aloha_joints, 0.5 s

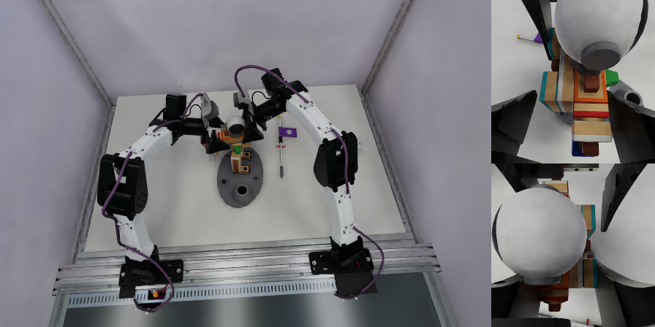R joints 21 127 123 -63 -55 -60, 410 -10 179, -10 85 -52, 99 9 -4, 63. L joints -16 110 82 -14 64 35, 409 48 168, 9 -95 -29, -99 -11 6, 93. Camera -179 4 974, 50 -2 -86, -6 -100 -1
[-0.271, 1.915, 1.433, -0.240, 1.109, 0.617, 0.99, 0.372, 2.216, 2.141, -1.093, -0.955, -1.053, 0.67]

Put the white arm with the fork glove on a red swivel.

[-0.270, 1.898, 1.436, -0.243, 1.120, 0.623, 1.00, 0.372, 2.216, 2.141, -1.093, -0.955, -1.053, 0.23]
